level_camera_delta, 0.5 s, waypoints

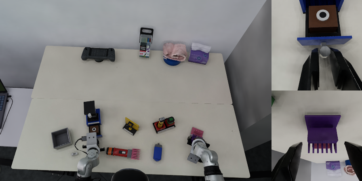R 327 1041 269, 21 86 48, -92 0 40, 64. L -198 1075 273, -9 71 70, 99 0 13, 14. Camera 1099, 1 88 47, 100 -1 0

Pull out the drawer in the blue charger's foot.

R500500500500500500501 L500499499500501500514
